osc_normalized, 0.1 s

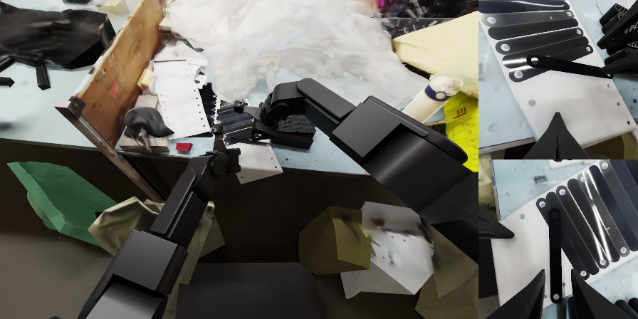R 628 -24 48, 7 35 -93, 98 -20 0, 29. L 567 38 13, 58 -44 -68, -20 -89 41, 0. Base. Camera 218 26 594, 51 0 -86, -1 -100 -1

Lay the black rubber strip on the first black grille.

[-0.011, 0.012, -0.027, -0.010, 0.013, 0.001, 0.41, 0.000, 0.000, 0.000, 0.000, 0.000, 0.000, 1.00, 0.000, 0.000, 0.000]
